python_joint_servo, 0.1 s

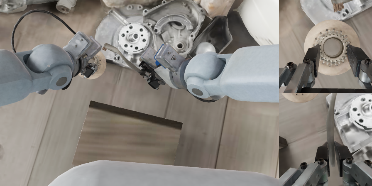R joints 15 67 -102 87 86 -8 9, 455 41 146, 27 50 -82, 88 -48 -1, 10. L joints 1 -38 75 -97 -78 31 -24, 476 195 152, 41 -13 -91, -60 -78 -16, 38. Camera 90 20 1186, 28 2 -96, 8 -100 0
right.servo_j([0.256, 1.170, -1.772, 1.512, 1.503, -0.136, 0.159])
right.gripper.move(0.010)
left.servo_j([0.024, -0.659, 1.306, -1.689, -1.366, 0.549, -0.411])
left.gripper.move(0.038)

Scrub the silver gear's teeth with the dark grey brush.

right.servo_j([0.243, 1.188, -1.763, 1.505, 1.509, -0.133, 0.172])
right.gripper.move(0.000)
left.servo_j([-0.029, -0.674, 1.376, -1.693, -1.403, 0.520, -0.431])
left.gripper.move(0.019)
